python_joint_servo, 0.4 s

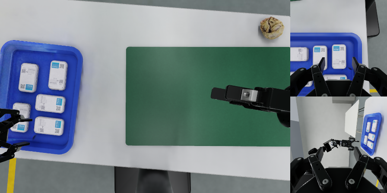R joints 34 -46 32 80 -54 47 37, 323 -93 367, 14 99 -7, 0 -7 -100, 76. L joints -65 66 32 -84 -25 -16 31, 196 378 138, -2 -35 -94, -100 7 0, 67. Camera 307 31 695, 1 1 -100, 4 -100 -1
right.servo_j([0.591, -0.806, 0.550, 1.404, -0.944, 0.815, 0.651])
right.gripper.move(0.076)
left.servo_j([-1.133, 1.143, 0.566, -1.459, -0.445, -0.287, 0.536])
left.gripper.move(0.067)

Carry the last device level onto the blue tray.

right.gripper.move(0.075)
left.servo_j([-1.164, 1.180, 0.568, -1.493, -0.438, -0.275, 0.561])
left.gripper.move(0.066)
